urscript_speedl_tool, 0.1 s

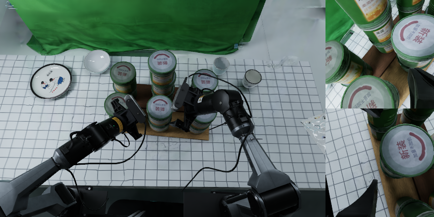R 67 720 284, -53 83 18, 33 1 94, 97. L -71 717 272, 43 70 57, 56 29 -78, 0. Camera 938, 2 93 38, 100 -2 0

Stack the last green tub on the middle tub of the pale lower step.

speedl(in_tool([-0.036, 0.004, -0.043, -0.31, 0.03, 0.02]), a=5) # right
rq_move(0) # right
speedl(in_tool([-0.025, -0.026, -0.038, 0.02, 0.02, -0.12]), a=5) # left
rq_move(152) # left
